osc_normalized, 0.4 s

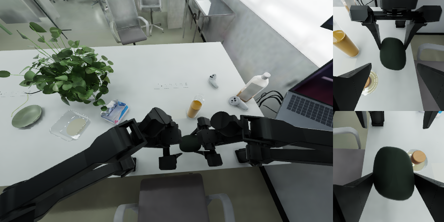R 68 -19 145, 0 61 -79, 100 1 0, 68. L 70 61 187, 0 -72 -69, -100 0 0, 86. Camera -1 114 603, 46 -3 -88, -7 -100 0

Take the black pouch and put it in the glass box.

[0.000, 0.000, -0.003, 0.000, 0.000, 0.000, -0.41, 0.001, -0.057, -0.093, 0.000, -0.001, -0.030, -1.00]
